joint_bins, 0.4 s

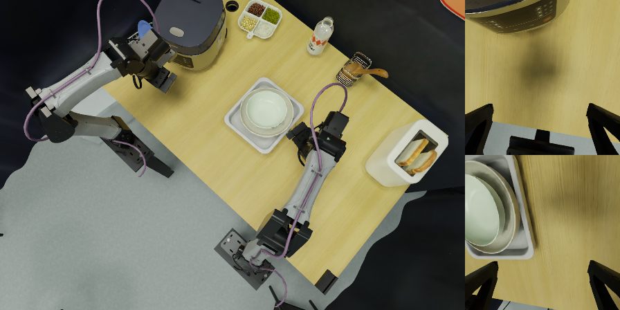R joints 12 111 102 -69 -12 23, 396 -193 168, 14 25 -96, -14 -95 -27, 89. L joints -6 71 68 -70 -10 -10, 250 317 202, 30 14 -94, 11 -99 -11, 89. Camera 76 -178 1072, 15 14 -98, 68 -74 0

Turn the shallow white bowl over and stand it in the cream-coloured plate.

done
